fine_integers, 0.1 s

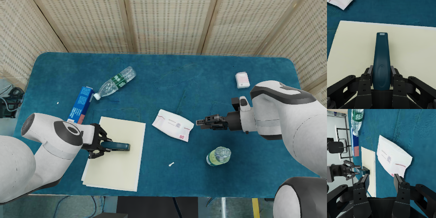R 479 -158 108, -1 87 -50, -1 -50 -87, 46. L 379 235 56, 1 -47 -88, -100 -2 0, 28. Camera 240 -7 878, 36 2 -93, 6 -100 0
47874,-15775,10799,-20952,26,147,4563,37852,23512,5575,19683,-19232,4909,2811

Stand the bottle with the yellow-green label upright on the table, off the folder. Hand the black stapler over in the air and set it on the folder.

47873,-15454,7872,-20927,11,102,4579,37917,23508,5370,19682,-19230,4911,5208
